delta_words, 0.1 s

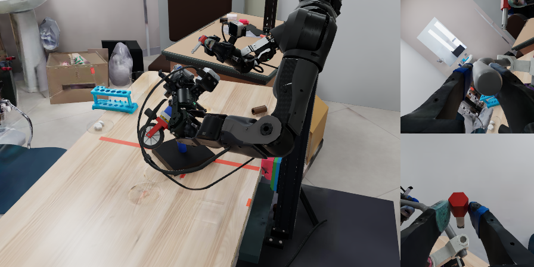R 12 440 1160, -64 -56 -52, -59 -7 80, 19. L -46 457 982, -6 -23 97, 63 74 21, 15. Camera 776, 0 55 84, 100 0 0

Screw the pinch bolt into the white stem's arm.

R right 0 close 19 L right 1 down 4 away 6 tipnear 1 close 15
